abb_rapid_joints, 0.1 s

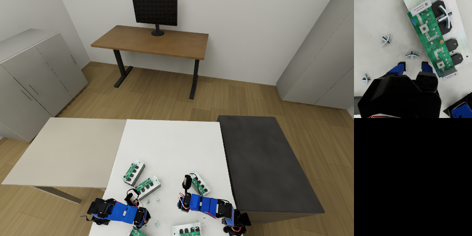R joints 24 21 -8 77 10, 49 -71 39, 0 1 -100, -8 -100 -1, 34. L joints 0 5 14 72 -134, -28 116 38, 0 1 -100, -60 80 1, 32. Camera -80 -37 876, 64 3 -77, 7 -100 1
T_ROB_R: MoveAbsJ [24.2,21.4,-8.4,77.3,10.1], vmax, fine, tool0;
T_ROB_R: g_MoveTo 34.3;
T_ROB_L: MoveAbsJ [-0.1,4.7,14.0,71.8,-133.7], vmax, fine, tool0;
T_ROB_L: g_MoveTo 31.9;

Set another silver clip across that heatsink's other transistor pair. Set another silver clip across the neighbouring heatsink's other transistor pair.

T_ROB_R: g_MoveTo 35.5;
T_ROB_L: MoveAbsJ [-0.8,4.7,13.9,71.8,-133.9], vmax, fine, tool0;
T_ROB_L: g_MoveTo 31.2;
